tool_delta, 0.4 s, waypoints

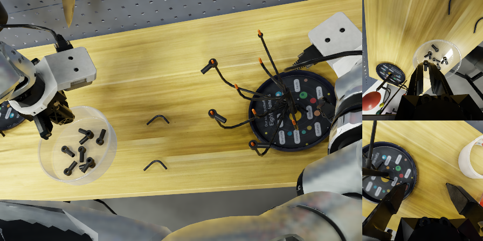R 4 681 351, -17 87 46, 89 -7 45, 82. L -400 626 351, -4 99 10, 43 11 -89, 10. Camera 697, -30 85 43, 94 33 0

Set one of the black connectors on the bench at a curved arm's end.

R497500500499498501500 L529511490496505541493
